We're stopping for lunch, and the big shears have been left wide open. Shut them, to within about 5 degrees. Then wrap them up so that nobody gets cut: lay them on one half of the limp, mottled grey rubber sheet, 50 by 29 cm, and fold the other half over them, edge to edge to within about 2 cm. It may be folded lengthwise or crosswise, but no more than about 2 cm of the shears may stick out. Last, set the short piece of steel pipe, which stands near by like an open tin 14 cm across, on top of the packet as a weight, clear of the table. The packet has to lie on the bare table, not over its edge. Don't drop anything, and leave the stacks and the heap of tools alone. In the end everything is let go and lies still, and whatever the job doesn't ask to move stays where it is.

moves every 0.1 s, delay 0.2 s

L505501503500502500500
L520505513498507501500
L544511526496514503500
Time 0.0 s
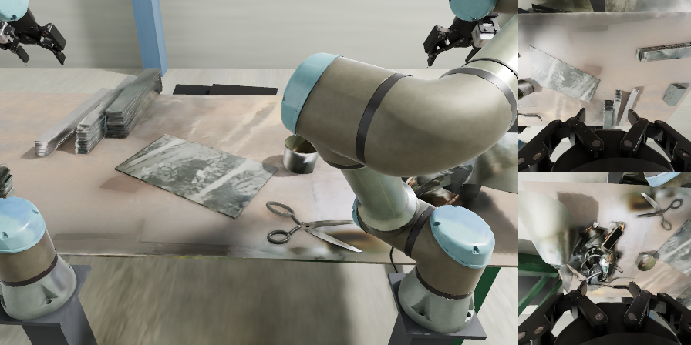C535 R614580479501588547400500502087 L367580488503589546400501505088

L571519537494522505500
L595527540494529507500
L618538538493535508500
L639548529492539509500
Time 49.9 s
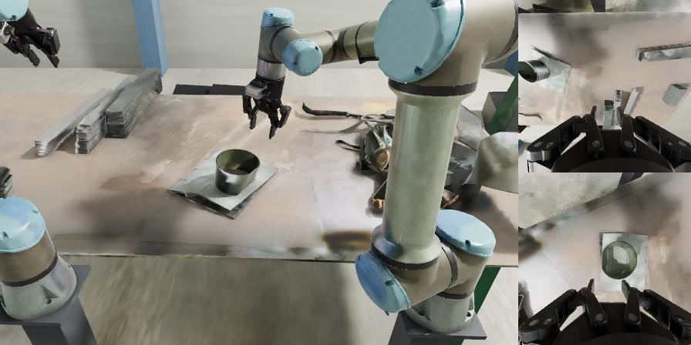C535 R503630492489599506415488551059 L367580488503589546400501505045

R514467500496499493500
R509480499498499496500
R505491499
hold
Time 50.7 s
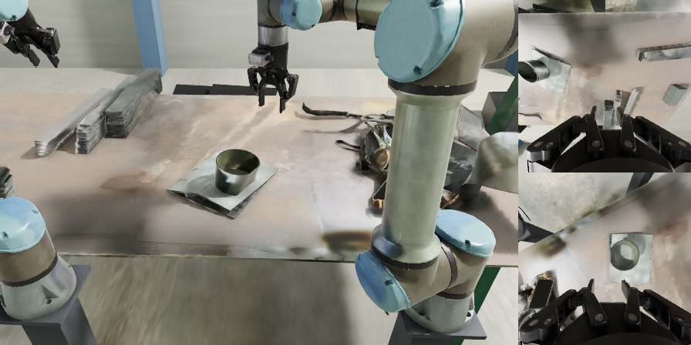C535 R509614493500600500414500550059 L367580488503589546400501505045

hold
hold
hold
hold
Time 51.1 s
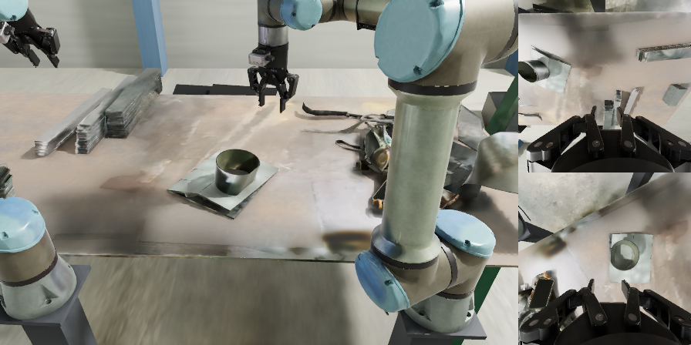C535 R509614493500600500414500550059 L367580488503589546400501505045

hold
hold
hold
hold
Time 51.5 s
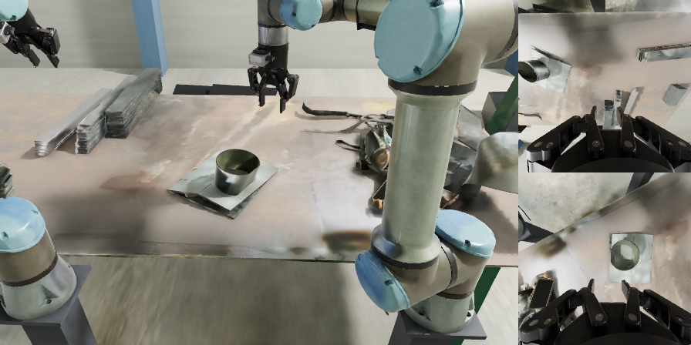C535 R509614493500600500414500550059 L367580488503589546400501505045

hold
hold
hold
hold
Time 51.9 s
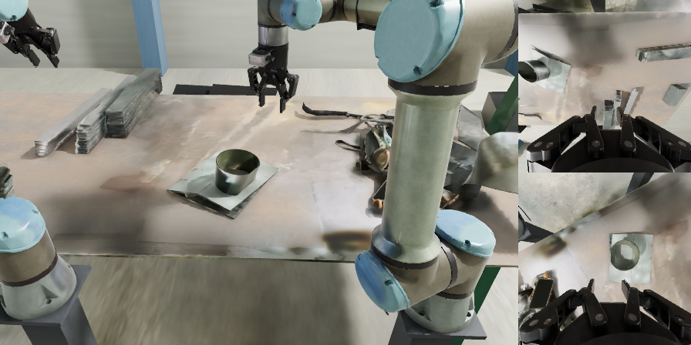C535 R509614493500600500414500550059 L367580488503589546400501505045

done
